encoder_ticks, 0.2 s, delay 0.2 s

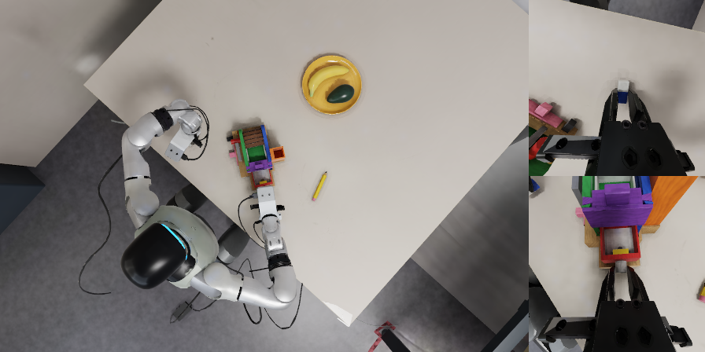R joints -56 -68 85 -22 74 16 -4, 267 -65 42, 41 58 -70, 81 -58 -1, 18. L joints -62 66 -78 30 14 -74 -68, 212 226 23, -25 -2 -97, -15 99 2, 16. Camera 266 -65 1327, 3 3 -100, 71 -70 0
1413,1272,3018,1798,2895,2227,2001,18,1348,2795,1157,2385,2210,1209,1280,16

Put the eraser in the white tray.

1413,1272,3018,1798,2895,2227,2001,0,1150,2838,1049,2246,1866,1454,1065,0
